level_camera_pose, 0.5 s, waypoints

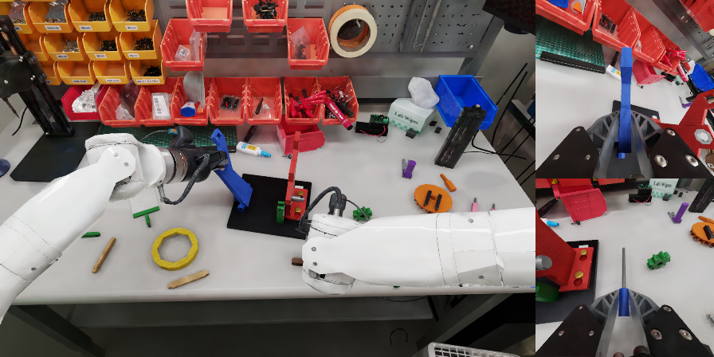R 146 631 411, 18 74 65, 96 0 -27, 14. L -109 555 547, 49 60 63, 84 -53 -15, 12. Camera 672, 0 74 67, 100 0 0
R536658353518574565596500473014 L473639387549560563584447485012

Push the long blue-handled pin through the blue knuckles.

R521629346516573566597500477000 L473639387549560563584447485000
